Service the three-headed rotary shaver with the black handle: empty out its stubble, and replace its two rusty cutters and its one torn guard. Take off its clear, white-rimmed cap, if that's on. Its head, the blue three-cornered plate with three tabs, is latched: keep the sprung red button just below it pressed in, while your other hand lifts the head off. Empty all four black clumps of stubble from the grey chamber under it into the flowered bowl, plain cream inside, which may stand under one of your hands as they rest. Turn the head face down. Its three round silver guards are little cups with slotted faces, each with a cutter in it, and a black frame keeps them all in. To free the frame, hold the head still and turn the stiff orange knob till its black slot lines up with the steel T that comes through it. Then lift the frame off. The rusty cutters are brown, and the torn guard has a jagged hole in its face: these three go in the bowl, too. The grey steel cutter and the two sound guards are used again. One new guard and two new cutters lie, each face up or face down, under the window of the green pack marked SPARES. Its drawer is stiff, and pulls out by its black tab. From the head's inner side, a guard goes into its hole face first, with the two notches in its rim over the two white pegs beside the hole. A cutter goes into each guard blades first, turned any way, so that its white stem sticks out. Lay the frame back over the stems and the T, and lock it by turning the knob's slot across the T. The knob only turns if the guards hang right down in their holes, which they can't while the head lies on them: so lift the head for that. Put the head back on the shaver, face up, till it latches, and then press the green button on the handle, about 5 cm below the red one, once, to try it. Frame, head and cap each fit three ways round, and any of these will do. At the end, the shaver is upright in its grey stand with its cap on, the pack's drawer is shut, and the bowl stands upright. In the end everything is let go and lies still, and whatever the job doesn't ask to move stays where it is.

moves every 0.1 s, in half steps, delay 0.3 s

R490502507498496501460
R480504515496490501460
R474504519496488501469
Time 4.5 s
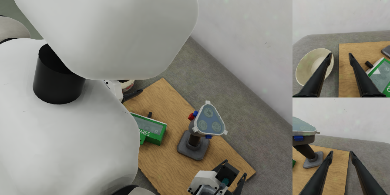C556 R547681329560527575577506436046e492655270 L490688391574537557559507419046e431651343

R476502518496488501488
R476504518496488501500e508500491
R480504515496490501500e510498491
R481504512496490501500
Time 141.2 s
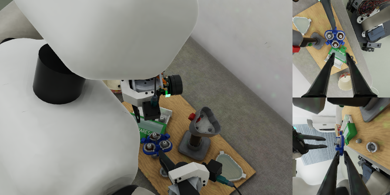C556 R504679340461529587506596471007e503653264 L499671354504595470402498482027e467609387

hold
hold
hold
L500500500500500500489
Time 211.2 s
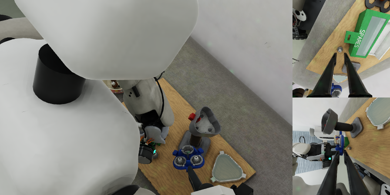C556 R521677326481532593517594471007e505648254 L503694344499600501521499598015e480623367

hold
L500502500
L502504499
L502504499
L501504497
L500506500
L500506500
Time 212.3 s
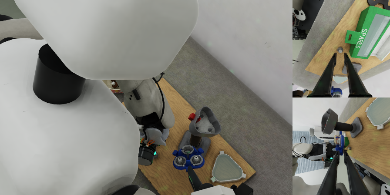C556 R521677326481532593517594471007e505648254 L504695343499600501522500598015e480624366

L499504498
L500504500
L500504500
L500506500
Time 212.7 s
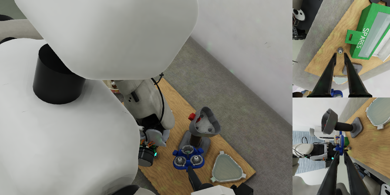C556 R521677326481532593517594471007e505648254 L504696343499600501522499598015e479626366

L499506498
L499504498
L500504500
L500506500
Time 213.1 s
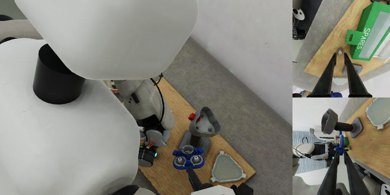C556 R521677326481532593517594471007e505648254 L504697343499600501522500598015e479627366

L500506500
Le490512501
L500504500e490512501
L497506499
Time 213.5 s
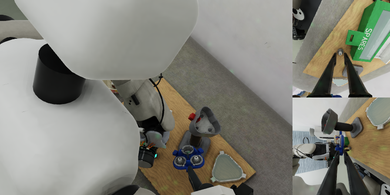C556 R521677326481532593517594471007e505648254 L504698343499600501522500598015e479628365

L500504500
L500504500
L500504500
L499504498
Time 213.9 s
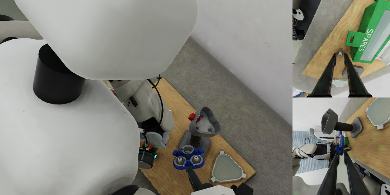C556 R521677326481532593517594471007e505648254 L504699343499600501522499598015e477629365

L500504500
L500500500
hold
hold
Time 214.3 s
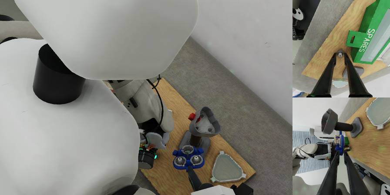C556 R521677326481532593517594471007e505648254 L504700343499600501522500598016e477630364

hold
hold
L503498501
L503496501
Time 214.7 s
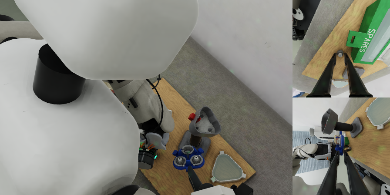C556 R521677326481532593517594471007e505648254 L504700343499600501522500598016e477630364

L503498501
L502500499
L502500499501500502484
L501500497501500502484
L499500498500500500488
L500498500500500500492
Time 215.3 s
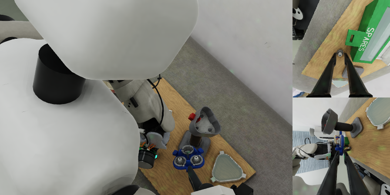C556 R521677326481532593517594471007e505648254 L504700343499600501522499598013e477630364

L499496498498500501493
L501498502500500500493
L500486500e497496511
L502474499
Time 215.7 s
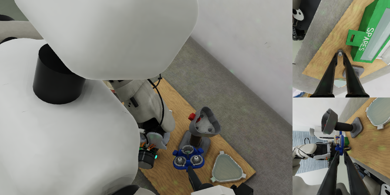C556 R521677326481532593517594471007e505648254 L504699343499600501522499598009e478629365

L503468501
L503468501
L503480501
L502494499
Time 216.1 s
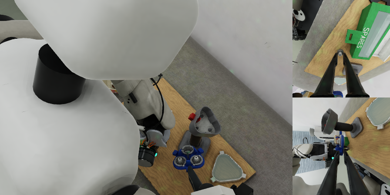C556 R521677326481532593517594471007e505648254 L504695343499600501522499597009e477628367

hold
hold
L501488504496496499493
L503478510492492501493
